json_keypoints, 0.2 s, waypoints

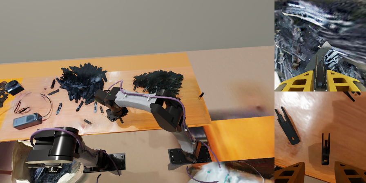R 225 143 53, 7 4 -100, 42 -91 -1, 33. L 20 499 -49, 6 45 -89, 99 -16 -1, 12. Camera -117 47 826, 54 -3 -84, -7 -100 -2
{"right": {"points": [216.8, 137.3, 172.1, 214.0, 166.6, 52.8, 236.4, 118.5, 52.3]}, "left": {"points": [12.8, 444.2, 57.3, 36.0, 496.3, -49.4, 4.8, 501.3, -49.1]}}

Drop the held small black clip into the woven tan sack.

{"right": {"points": [213.6, 131.1, 168.6, 202.4, 153.7, 48.3, 224.1, 104.6, 49.0]}, "left": {"points": [12.3, 455.4, 59.1, 33.5, 519.8, -40.4, 13.8, 523.3, -40.3]}}
